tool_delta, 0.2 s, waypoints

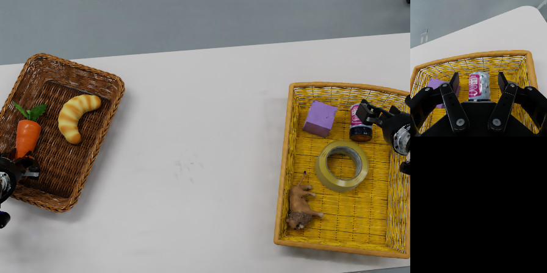R 385 1064 472, -10 68 73, 96 26 -11, 70. L -419 1125 379, 0 79 62, -98 -13 18, 31. Camera 1167, 0 94 35, 100 0 0

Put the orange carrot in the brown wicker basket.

R497502500499500499501 L502500505500500500469
